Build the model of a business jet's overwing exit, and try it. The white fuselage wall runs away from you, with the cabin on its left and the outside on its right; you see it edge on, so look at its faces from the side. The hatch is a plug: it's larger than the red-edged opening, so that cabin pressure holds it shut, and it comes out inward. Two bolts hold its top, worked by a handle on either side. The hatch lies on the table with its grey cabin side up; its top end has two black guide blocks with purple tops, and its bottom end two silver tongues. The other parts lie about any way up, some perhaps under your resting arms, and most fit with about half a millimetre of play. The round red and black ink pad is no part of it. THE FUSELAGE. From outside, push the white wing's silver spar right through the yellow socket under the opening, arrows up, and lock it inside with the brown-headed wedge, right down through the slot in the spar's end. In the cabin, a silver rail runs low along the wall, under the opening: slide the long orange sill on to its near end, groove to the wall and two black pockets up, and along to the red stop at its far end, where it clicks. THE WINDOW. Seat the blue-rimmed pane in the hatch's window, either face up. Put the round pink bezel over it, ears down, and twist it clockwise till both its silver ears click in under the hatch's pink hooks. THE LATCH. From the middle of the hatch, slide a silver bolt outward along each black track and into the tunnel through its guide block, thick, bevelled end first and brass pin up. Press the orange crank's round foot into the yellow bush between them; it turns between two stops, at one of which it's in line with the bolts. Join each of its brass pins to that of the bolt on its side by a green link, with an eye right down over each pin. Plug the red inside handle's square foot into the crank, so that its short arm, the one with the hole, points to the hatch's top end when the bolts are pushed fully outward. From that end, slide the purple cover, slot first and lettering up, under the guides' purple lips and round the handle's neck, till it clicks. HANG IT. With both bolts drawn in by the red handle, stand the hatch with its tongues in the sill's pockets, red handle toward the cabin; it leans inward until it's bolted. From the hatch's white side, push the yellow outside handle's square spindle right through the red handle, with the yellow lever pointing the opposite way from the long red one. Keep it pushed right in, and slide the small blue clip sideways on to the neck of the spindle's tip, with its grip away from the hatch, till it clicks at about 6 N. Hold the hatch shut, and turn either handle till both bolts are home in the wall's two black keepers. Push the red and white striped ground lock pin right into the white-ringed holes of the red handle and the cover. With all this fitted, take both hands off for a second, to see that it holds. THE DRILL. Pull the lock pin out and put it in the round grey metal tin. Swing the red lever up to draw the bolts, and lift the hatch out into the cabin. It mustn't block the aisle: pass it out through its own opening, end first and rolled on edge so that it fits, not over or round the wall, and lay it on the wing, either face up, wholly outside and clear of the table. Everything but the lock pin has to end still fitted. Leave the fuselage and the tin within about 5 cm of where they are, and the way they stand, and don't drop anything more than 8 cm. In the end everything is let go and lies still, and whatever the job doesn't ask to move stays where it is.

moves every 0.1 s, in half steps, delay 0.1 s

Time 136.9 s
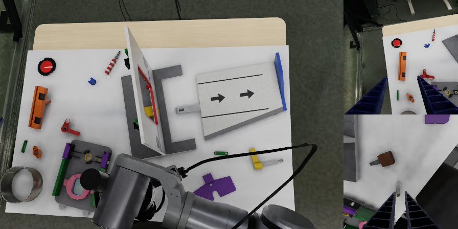C577 R454702241492600497544501410021e524626222 L368665288515571569598500479060e322569207

R594454543514474539510
R595452547526476539506
R596454539535476528508
R598456541543478520506
R588456534545478510508
